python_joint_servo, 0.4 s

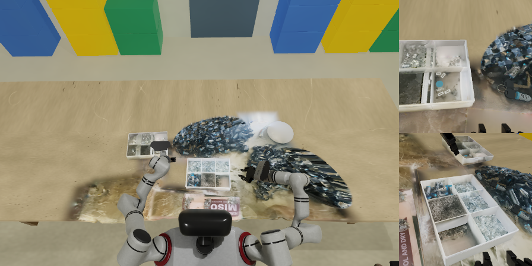R joints 16 90 -74 -88 -98 -85 115, 387 -208 121, 37 63 -68, 91 -39 13, 27. L joints -46 -104 91 87 156 92 -211, 490 196 90, 49 0 -87, 0 -100 0, 26. Camera -97 9 1317, 53 1 -85, 0 -100 -1
right.servo_j([0.286, 1.569, -1.288, -1.541, -1.712, -1.490, 2.005])
right.gripper.move(0.027)
left.servo_j([-0.802, -1.816, 1.593, 1.524, 2.722, 1.611, -3.690])
left.gripper.move(0.026)

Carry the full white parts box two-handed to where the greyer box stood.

right.servo_j([0.371, 1.541, -1.376, -1.548, -1.721, -1.575, 2.011])
right.gripper.move(0.026)
left.servo_j([-0.921, -1.896, 1.628, 1.497, 2.742, 1.691, -3.776])
